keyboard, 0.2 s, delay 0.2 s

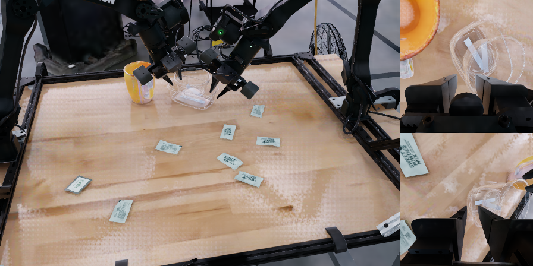R 46 563 915, -49 87 9, -76 -47 44, 20. L -70 527 922, 33 92 19, 80 -38 46, 23. Camera 616, 0 61 79, 100 0 0

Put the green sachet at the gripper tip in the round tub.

R> d16 r27 s13 k1 q2 l3 z32 L> a8 r29 s5 k2 q3
